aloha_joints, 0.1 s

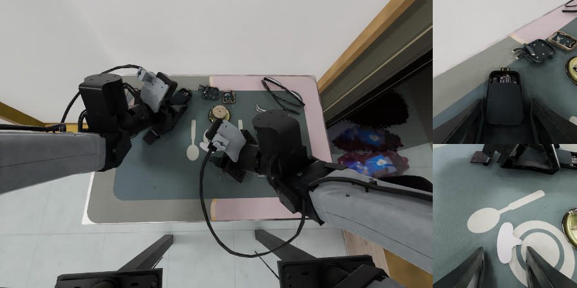R joints 27 98 31 21 -26 -23, 291 4 13, 36 68 -64, 88 -47 -1, 44. L joints -5 113 43 33 31 20, 427 101 13, 63 -58 -52, -67 -74 2, 52. Camera 171 20 453, 30 -5 -95, -5 -100 4
[-0.096, 1.979, 0.755, 0.569, 0.545, 0.354, 0.53, 0.471, 1.706, 0.546, 0.366, -0.462, -0.405, 0.44]

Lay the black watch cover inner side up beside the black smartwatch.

[-0.083, 1.949, 0.726, 0.563, 0.554, 0.377, 0.53, 0.471, 1.706, 0.546, 0.366, -0.462, -0.405, 0.45]
